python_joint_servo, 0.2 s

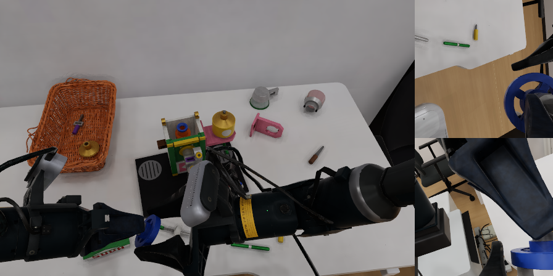R joints 48 97 -30 -46 -50 32, 164 58 281, 8 94 -33, 95 -17 -25, 60. L joints -20 65 -21 -79 42 41, 169 84 295, 21 -78 -58, -16 -62 77, 17. Camera 8 -5 695, 60 -7 -80, -11 -99 0
right.servo_j([0.841, 1.700, -0.528, -0.796, -0.872, 0.553])
right.gripper.move(0.060)
left.servo_j([-0.347, 1.128, -0.374, -1.382, 0.733, 0.716])
left.gripper.move(0.017)

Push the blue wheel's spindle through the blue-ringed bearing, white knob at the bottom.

right.servo_j([0.841, 1.700, -0.528, -0.795, -0.871, 0.553])
right.gripper.move(0.019)
left.gripper.move(0.000)
